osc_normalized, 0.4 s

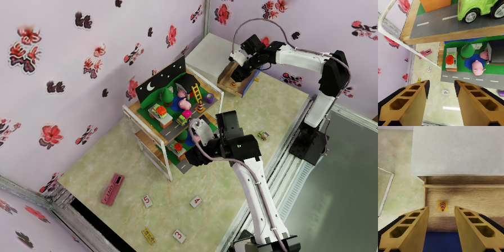R 418 -339 157, 52 3 -85, 7 -100 0, 43. L 313 163 297, 68 17 -71, -6 -96 -28, 46. Camera 119 448 1024, 31 -42 -86, -81 -59 0

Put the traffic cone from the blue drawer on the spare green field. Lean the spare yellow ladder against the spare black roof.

[0.000, 0.000, 0.000, 0.000, 0.000, 0.000, 0.08, -0.078, 0.470, -0.327, 0.162, 0.489, -0.091, -0.09]
